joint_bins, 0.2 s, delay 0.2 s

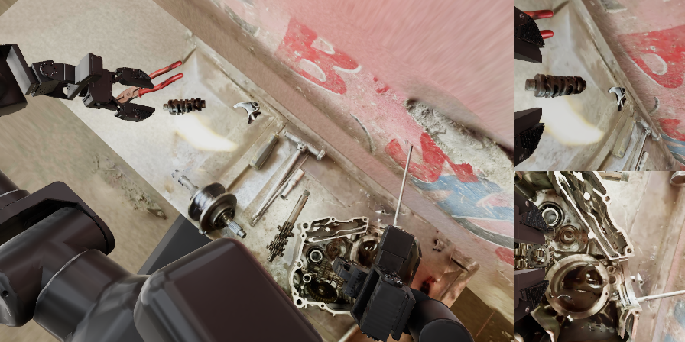R joints -23 -70 49 -142 -130 35 -79, 232 -194 141, 17 3 -98, 18 -98 1, 29. L joints 44 103 -30 -85 69 -47 -25, 302 446 102, 48 -57 -66, -77 -64 -1, 54. Camera 179 36 1007, 13 9 -99, 56 -83 0

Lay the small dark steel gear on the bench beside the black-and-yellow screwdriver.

114 153 135 133 127 149 119 0 128 128 128 128 128 128 128 168
